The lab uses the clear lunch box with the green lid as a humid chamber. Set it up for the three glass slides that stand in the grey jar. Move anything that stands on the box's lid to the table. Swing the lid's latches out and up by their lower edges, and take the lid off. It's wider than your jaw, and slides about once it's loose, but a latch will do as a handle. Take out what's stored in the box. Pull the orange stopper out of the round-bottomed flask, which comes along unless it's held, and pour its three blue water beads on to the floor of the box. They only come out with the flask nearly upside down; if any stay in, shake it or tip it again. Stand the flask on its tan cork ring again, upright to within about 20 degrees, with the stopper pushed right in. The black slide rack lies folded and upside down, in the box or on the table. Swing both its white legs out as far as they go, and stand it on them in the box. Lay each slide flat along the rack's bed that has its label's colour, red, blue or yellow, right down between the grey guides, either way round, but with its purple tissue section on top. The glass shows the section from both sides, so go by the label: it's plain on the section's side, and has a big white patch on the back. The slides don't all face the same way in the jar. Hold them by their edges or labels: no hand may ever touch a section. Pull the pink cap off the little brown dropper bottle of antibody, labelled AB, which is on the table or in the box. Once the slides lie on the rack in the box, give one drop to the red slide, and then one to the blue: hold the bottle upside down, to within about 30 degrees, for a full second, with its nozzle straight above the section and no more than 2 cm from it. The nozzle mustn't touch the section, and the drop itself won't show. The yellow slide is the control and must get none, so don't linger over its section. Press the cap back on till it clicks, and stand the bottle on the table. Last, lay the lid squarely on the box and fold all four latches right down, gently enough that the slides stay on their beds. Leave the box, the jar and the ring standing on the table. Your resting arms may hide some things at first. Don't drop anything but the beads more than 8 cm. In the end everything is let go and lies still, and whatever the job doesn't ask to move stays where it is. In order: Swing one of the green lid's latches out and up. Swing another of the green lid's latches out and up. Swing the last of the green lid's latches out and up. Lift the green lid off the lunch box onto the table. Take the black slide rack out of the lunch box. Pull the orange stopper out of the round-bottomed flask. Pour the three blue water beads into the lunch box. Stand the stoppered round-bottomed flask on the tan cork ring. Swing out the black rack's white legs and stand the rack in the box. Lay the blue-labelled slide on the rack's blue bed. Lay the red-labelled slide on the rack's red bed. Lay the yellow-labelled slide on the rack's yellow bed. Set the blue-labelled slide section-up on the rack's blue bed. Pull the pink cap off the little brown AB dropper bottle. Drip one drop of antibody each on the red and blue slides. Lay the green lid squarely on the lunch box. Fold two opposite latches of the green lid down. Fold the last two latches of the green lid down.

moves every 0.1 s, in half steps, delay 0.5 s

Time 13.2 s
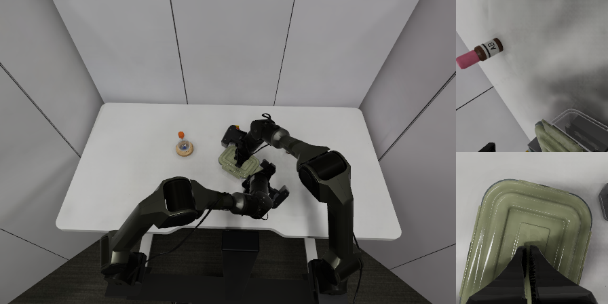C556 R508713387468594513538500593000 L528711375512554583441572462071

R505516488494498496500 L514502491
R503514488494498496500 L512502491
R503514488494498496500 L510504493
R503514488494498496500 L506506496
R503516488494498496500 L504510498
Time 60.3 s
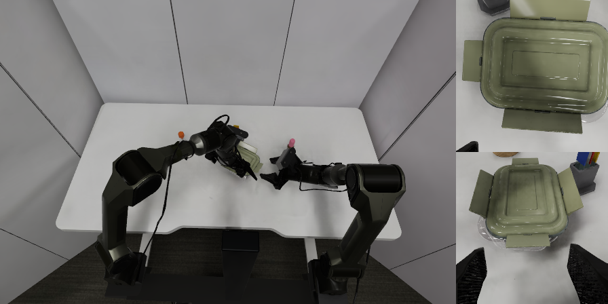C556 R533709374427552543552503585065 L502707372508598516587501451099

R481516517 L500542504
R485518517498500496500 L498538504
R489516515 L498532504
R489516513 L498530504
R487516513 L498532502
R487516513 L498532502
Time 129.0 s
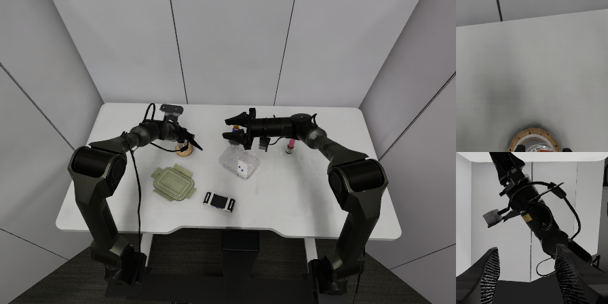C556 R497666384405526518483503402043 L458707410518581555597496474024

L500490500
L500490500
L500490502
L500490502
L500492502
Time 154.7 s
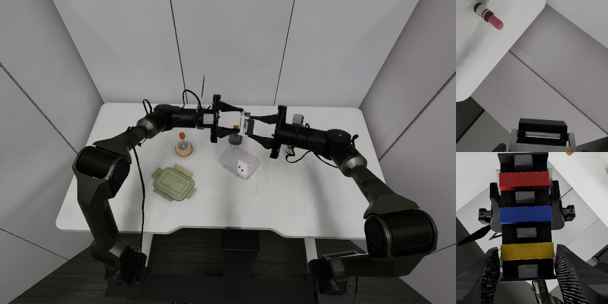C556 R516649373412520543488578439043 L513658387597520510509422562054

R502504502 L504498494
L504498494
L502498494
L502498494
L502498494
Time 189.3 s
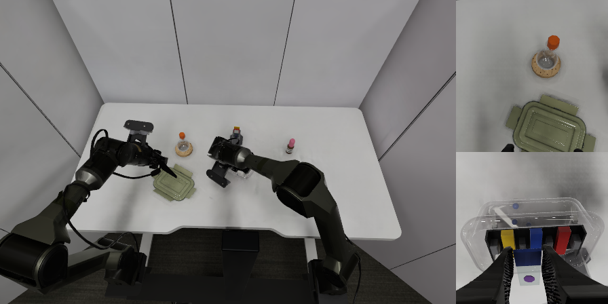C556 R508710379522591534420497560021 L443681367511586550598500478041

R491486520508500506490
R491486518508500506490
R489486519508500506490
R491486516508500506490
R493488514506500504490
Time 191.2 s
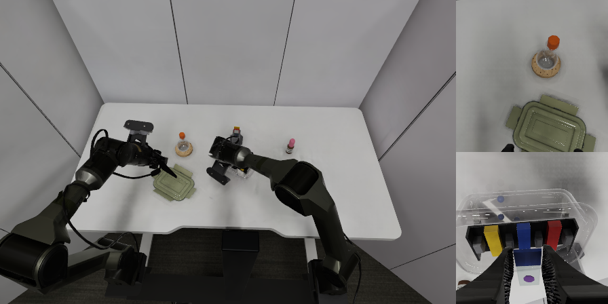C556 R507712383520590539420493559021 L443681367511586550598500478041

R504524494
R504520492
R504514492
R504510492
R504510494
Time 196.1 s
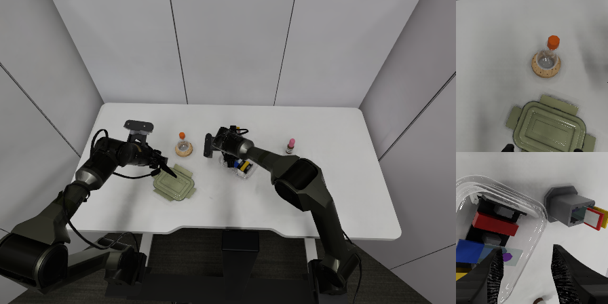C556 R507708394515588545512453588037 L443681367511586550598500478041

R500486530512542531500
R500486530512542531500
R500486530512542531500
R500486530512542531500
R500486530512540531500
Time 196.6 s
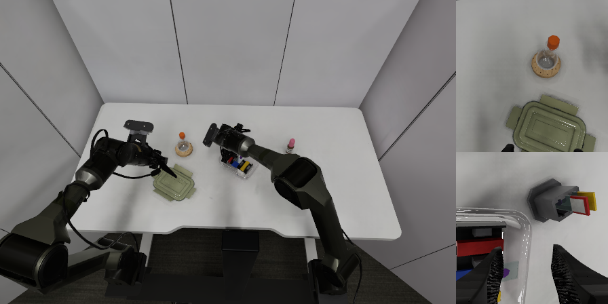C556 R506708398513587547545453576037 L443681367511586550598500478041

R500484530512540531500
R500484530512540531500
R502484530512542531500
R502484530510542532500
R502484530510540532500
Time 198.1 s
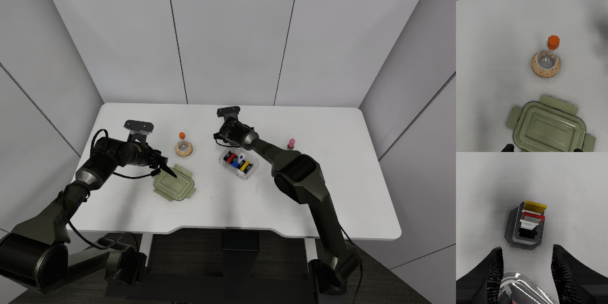C556 R507706410506583555599488506037 L443681367511586550598500478041

R501488512504504506500
R501488510
R499488510
R500488508
R500490508
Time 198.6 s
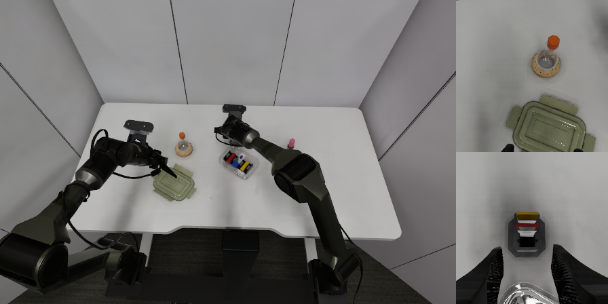C556 R508706412506583556599500489037 L443681367511586550598500478041

R500492506
R500494504
hold
hold
hold
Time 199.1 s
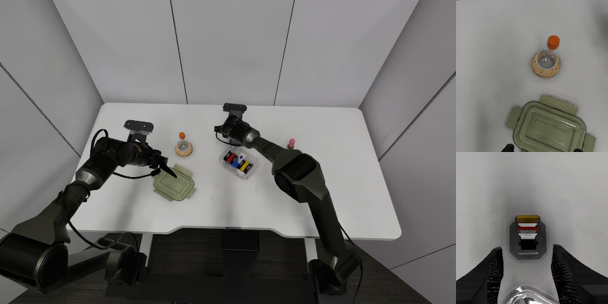C556 R508705413505582557599502488037 L443681367511586550598500478041

R501512510
R503522520500504500500
R503526522
R505528518
R503526514
R503522512
R500516508
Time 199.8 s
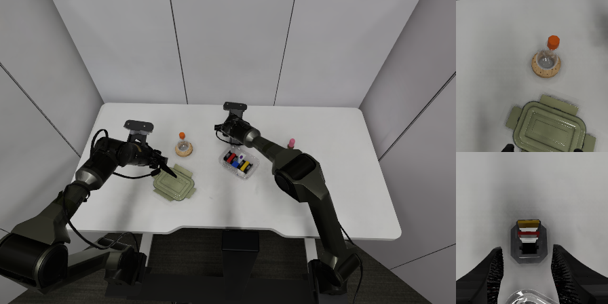C556 R508705415505582558599503488037 L443681367511586550598500478041

R500514508
R501514510
R501516510
R503518510
R502514506
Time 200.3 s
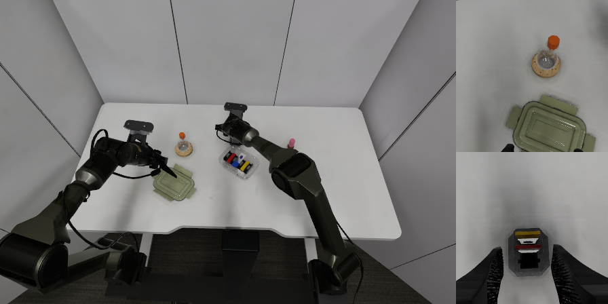C556 R508710418506582557599503486037 L443681367511586550598500478041

R500508502
R500504500
hold
R498504500498500500472
R498504500498500500472
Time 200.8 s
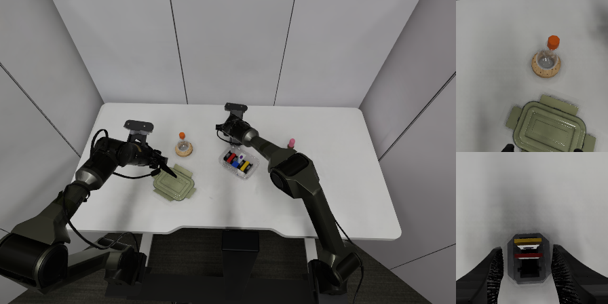C556 R509712420506582557599503486037 L443681367511586550598500478041

R500504498498500498485
R502504496498500498489
R502504496498500500489
R502504496498500500489
R502504496
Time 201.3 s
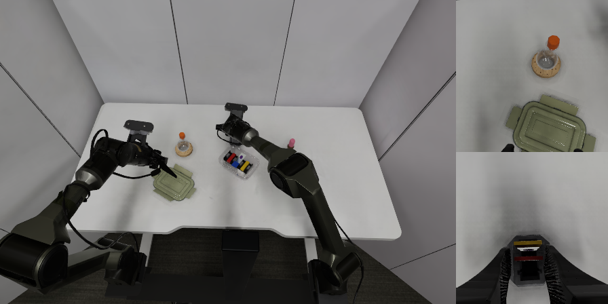C556 R509712421506581558599503486023 L443681367511586550598500478041

R502504496
R502504496
R502504496
R500504496
R500502498
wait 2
R500488498 L493490520512504505500
R500476498 L486480541527506511500
R500464498 L483468555539510516500
R500450500 L483464559543514520500
R498440504 L487460555543516520500
R498432506 L493454552545518518500
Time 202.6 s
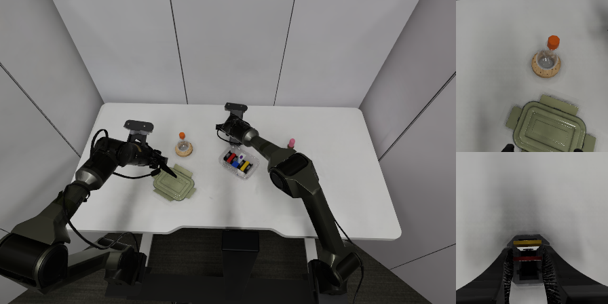C556 R509712421506582557599503486021 L443681367511586550598500478041

R498432506 L500450546545520518500
R498432506 L506448542545520518500
R498430506 L512444533543522516500
R498430506 L517444527543524516500
R498428506 L525444521543526514500
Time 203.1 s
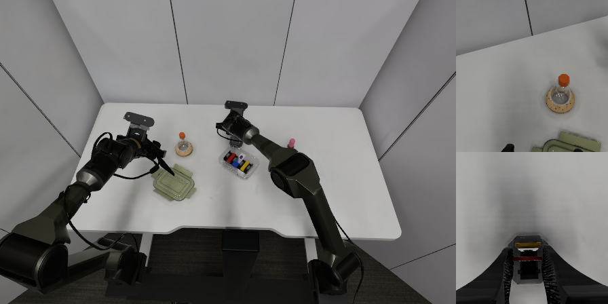C556 R509709419506583555599502486021 L441675378508572569595516472041

R498428504506500502490 L529446515541528514500
R503422514514494499490 L534446508539530514500
R507418524522488497490 L538448502539530516500
R510404532534480494490 L544450494537532512500
R514396539542474492490 L549452487535534510500
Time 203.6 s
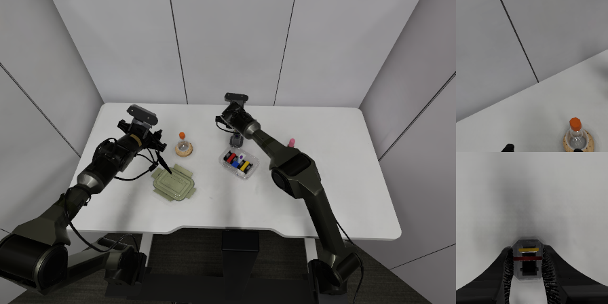C556 R509699420506583555599502486021 L444665387514551585587535465041

R514394539546470490490 L557458477533538510500
R510392536545470488490 L561462471531540510500
R507394528543468488490 L560468463528540509500
R503396520543468486490 L560472459526540509500
R501398510541466486490 L560478451524540507500
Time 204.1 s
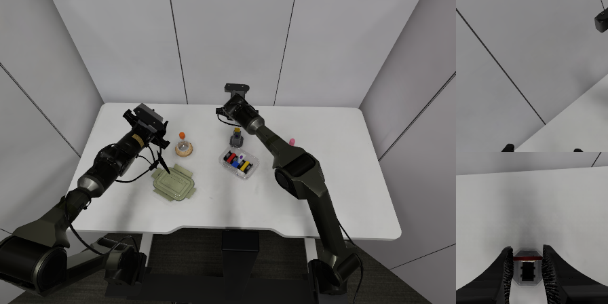C556 R510687422504578562600501493021 L451655389528529592574554460041

R498398504541466486490 L559484445524542509500
R496400496541466484490 L559490439522542509500
R493404490541466484490 L557492433522542509500
R489408481539464484490 L554498427520544509500
R487412475539464484490 L552502423518544509500
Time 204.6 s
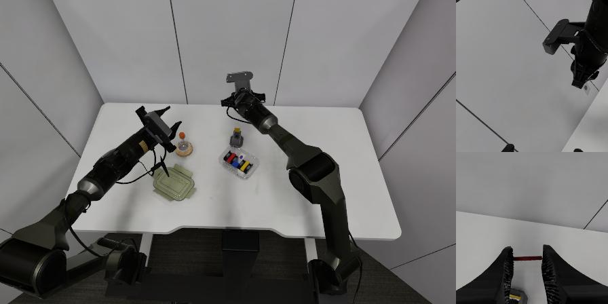C556 R512671427494560580599492514021 L465648384552514584556569454041

R486416469537462484490 L550506417516546509500
R484422463537462484490 L546510416514544509500
R487440473527474489490 L529508438508530506500
R484446467525474489490 L523512437506530506500
R484446459527472489490 L522516429506534506500
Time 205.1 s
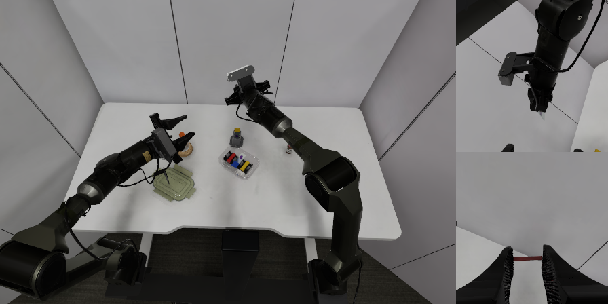C556 R511656425479542588591476533021 L477646372575506566537578450041

R486452465524476491490 L519514439506528504500
R484450457526472491490 L517514439504528504500
R483452447527468489490 L513516437504528506500
R480454431529464486490 L508512452502522504500
R478454423531460484490 L502508470500512502500
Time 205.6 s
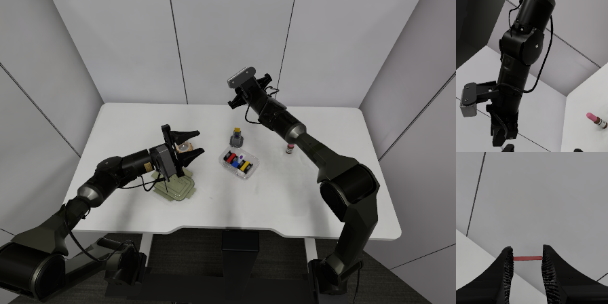C556 R509646418464530588580461546021 L485648357589506544519584449041

R478460415531460484490 L499502488
R477466411529458486490 L498502496
R479474409527460485490 L498502496
R481480407527460487490 L496500498
R486484431520470491490 L498500498
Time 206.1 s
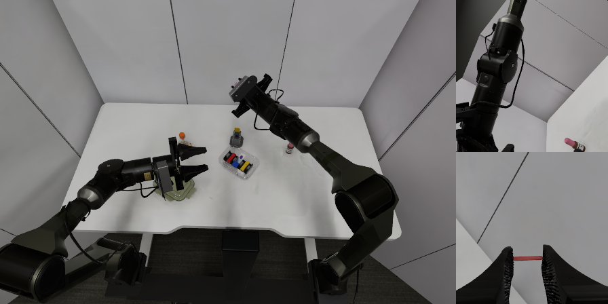C556 R506641407448521583565448555021 L489650346596508526506586450041

R488488431520472491490
R488490423518470491490
R490492428518472491490
R490494424518470491490
R492500418518470491490
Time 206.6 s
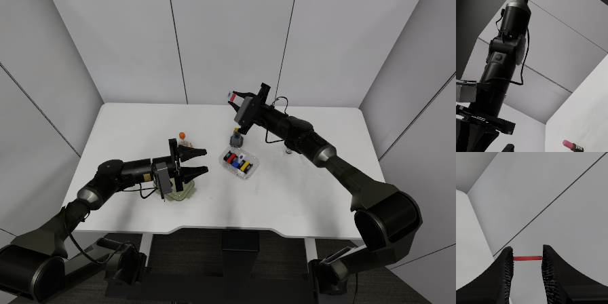C556 R503638390429515569543432560021 L489650345596509525505586450041

R494500422516472493490
R494502418516470493490
R496504416514468493490
R498508416514470493490
R500510416514470493490
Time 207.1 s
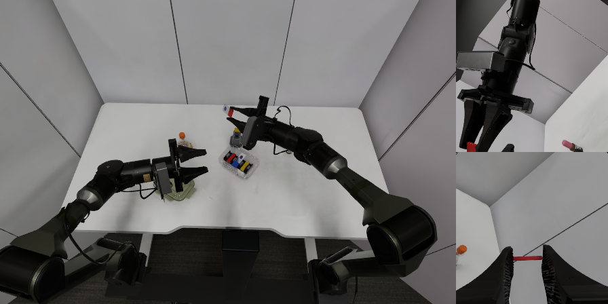C556 R501639375418515556527424559021 L489651345596509525506586449041

R500510422512472493490
R500508430510476495490
R501506442508480496490
R500502458508484498490
R500500466506486498490
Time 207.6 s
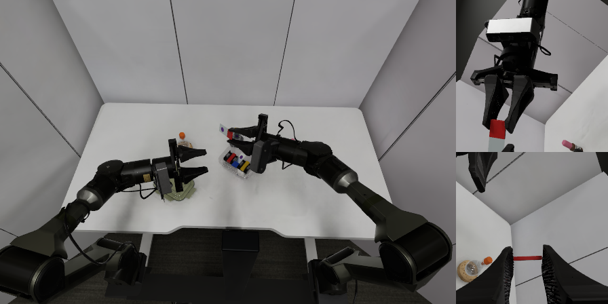C556 R501642359410515540511418557021 L489651345596509525506586449041

R500498470504488498490
R503498474504490500490
R503498476504492500490
R501498478504492500490
R501498478502492500490
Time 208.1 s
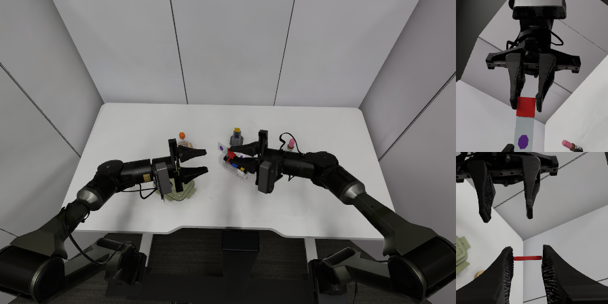C556 R501645347405517528500415553021 L489651345596509525506586449041

R501498478502492500490
R499496482502492500490
R499494488
R500494494
R500494496
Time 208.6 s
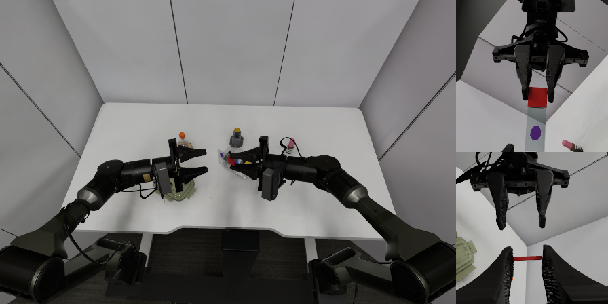C556 R502646342404518523497414552021 L489651345596509525506586449041

R500492496
R500494496
R498494498
R498492498
R500494500
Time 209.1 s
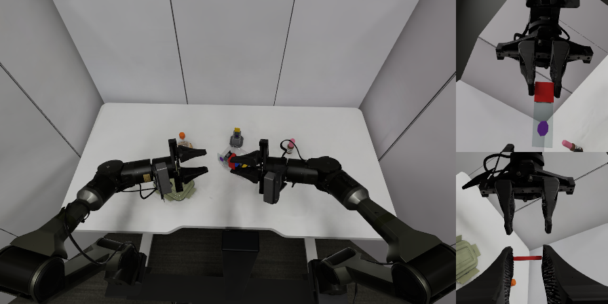C556 R502647340404518521495414551021 L489651345596509525506586449041

R500494500
R498494500
R500496500
hold
hold
hold
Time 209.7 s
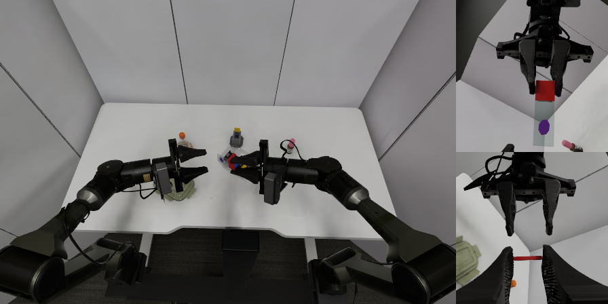C556 R502647339404518519494414551021 L489651345596509525506586449041

hold
L514504507
L525506513500500498500
L527508517
L527506519
L525506519
L523504517
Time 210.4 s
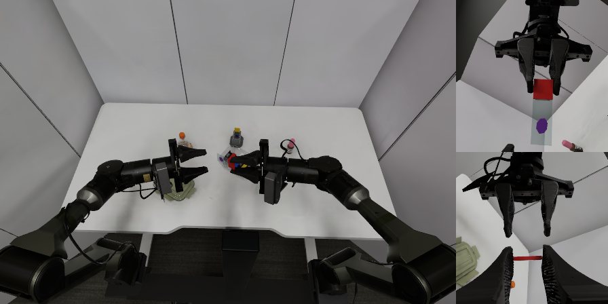C556 R502646339403518519495414551021 L489650345596508525506586449041

L519502515
L517500511
L519500511500498500500
L521500511
L517500511
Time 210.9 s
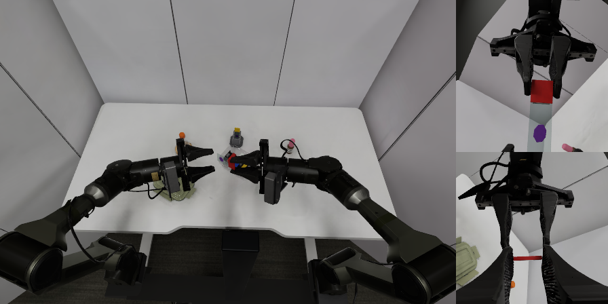C556 R502646339403518519495414551021 L494652346596508525507586449041

L511500511
L506500508
L506500506
L504500506
L504500506502500500468
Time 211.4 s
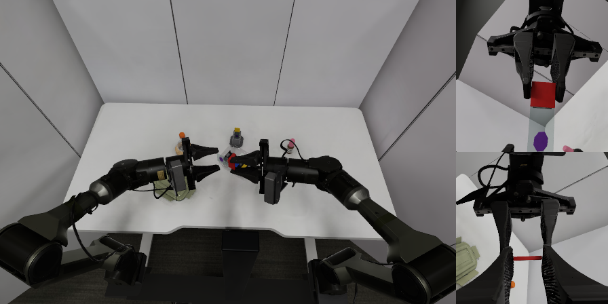C556 R502646339403518519495414551021 L497652347596508526507585448041

L504500506502500500468
L502500504502500500482
L502500502502500500490
L500500500500500500490
L500500500500500500490
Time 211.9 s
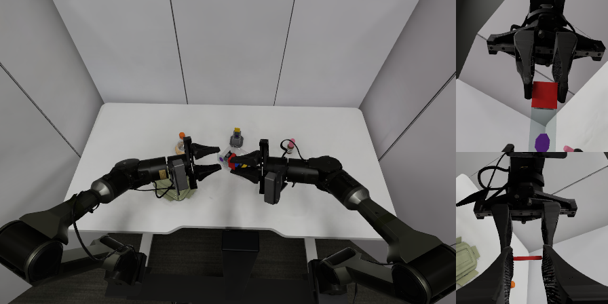C556 R502646339403518519495414551021 L498652348596508526507585448035

hold
hold
hold
hold
R498500502500502500518
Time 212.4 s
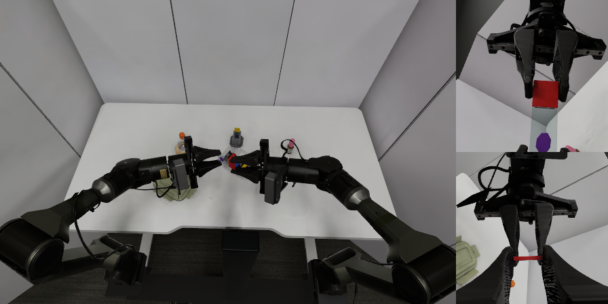C556 R502646340404518520494414551021 L498652349596508526507586449021

R498500502500502500518
R500500502500502500512
hold
hold
hold
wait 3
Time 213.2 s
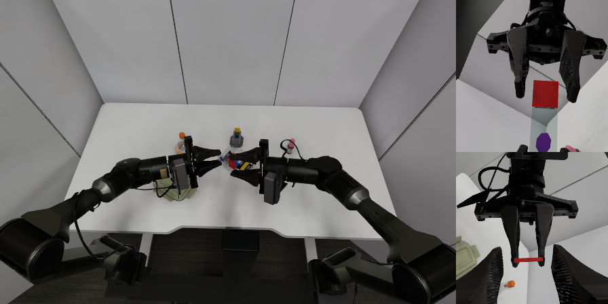C556 R502646340404518520495414551038 L498652349596508526507586449021

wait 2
R518498495 L502500530494490498490
R538496492 L503500560488480499490
R545496488 L504502584482470499490
R541500484 L503506592478466499490
R529502484500494498500 L502506574482472499490
R517504487500494498500 L500512574480472499490
R508506492 L500514578478472497490
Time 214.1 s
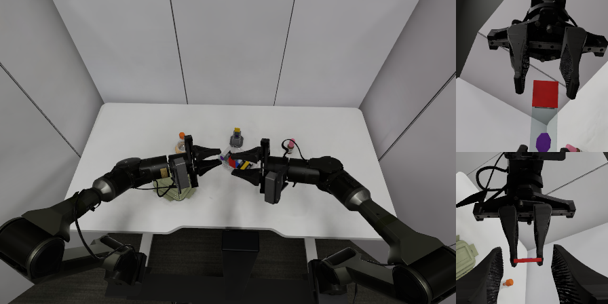C556 R503645340404517522496414550038 L498652351596508529509585448021

R504508494 L499512562482476497490
R502508496 L497518564478474499490
R502508496 L498524570476472499490
R502508496 L497518552482478499490
R502506496 L495524552478476499490
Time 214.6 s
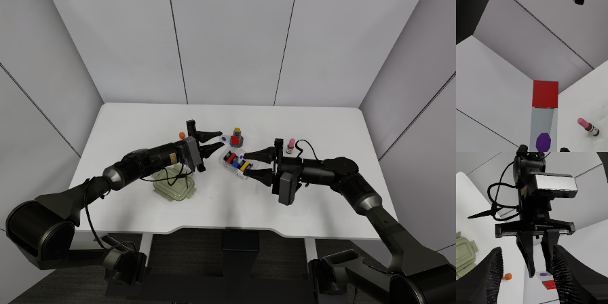C556 R510643338404516521496413550038 L499654368588512547521578441021

R500504498 L497530556474474499490
L497540564470470500490
L495548564466468500490
L495552556464468500490
L495554550464468500490
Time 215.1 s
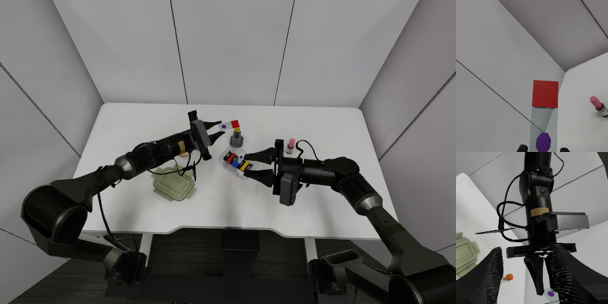C556 R510644338403517520496414550038 L498659381578520560532568435021

L496558540464468500490
L498562534464470502490
L499566526464472502490
L501566520462474504490
L503566512462474502490
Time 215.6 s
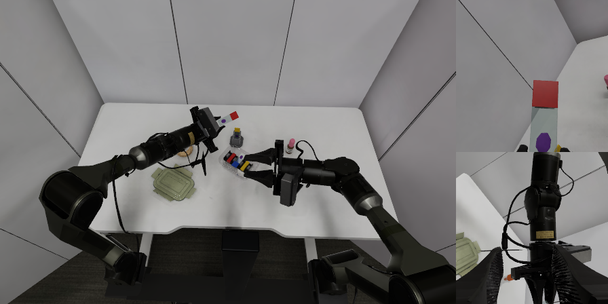C556 R510644338403517520495414550038 L497668393563535569547553430021

L504568504460474504490
L506570496460478504490
L507570490460478504490
L511568481460478504490
L513568475460480506490
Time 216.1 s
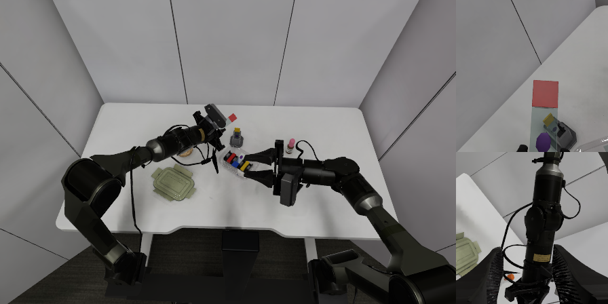C556 R510644338403517520495414550038 L497683399547555569562535430021

L507544482474486503490
L507536482476490503490
L509532482478490503490
L511532479478490503490
L509524482484494503490
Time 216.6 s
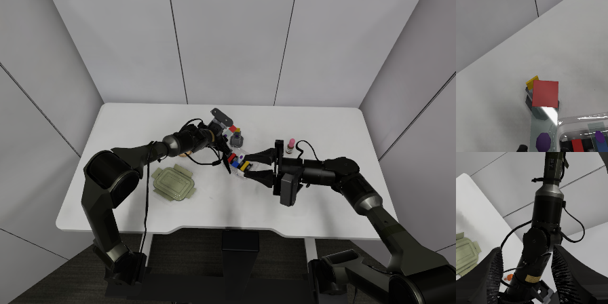C556 R510644338403517520495414550038 L498698397534575556573516434021

L505518486486494503490
L505514488488496501490
L505512488490496501490
L505512488492498502490
L505510490492498502490
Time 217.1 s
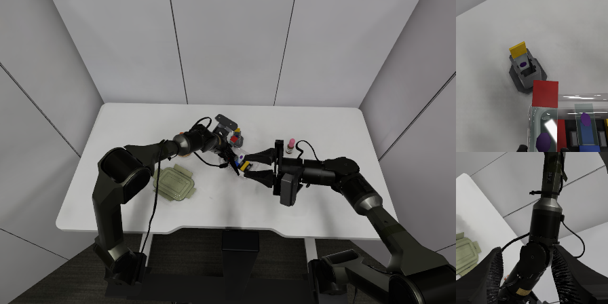C556 R510644338403517520495414550038 L500707392527586544579507439021

L506510492492498502490
L504510492492498500490
L502506494
hold
hold
